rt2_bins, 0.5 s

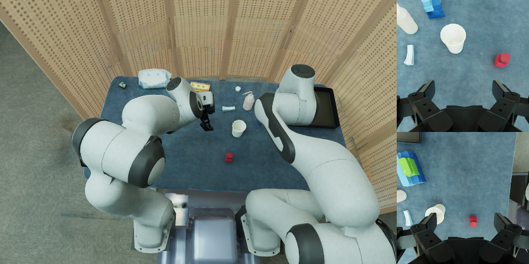R 333 -258 321, 2 -1 -100, -100 1 -2, 85. L 421 -10 195, 5 -47 -88, -100 -6 -2, 85. Camera -161 37 1158, 47 1 -88, 3 -100 0

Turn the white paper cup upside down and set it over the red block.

0 128 128 128 128 128 128 0 140 88 103 90 127 132 0
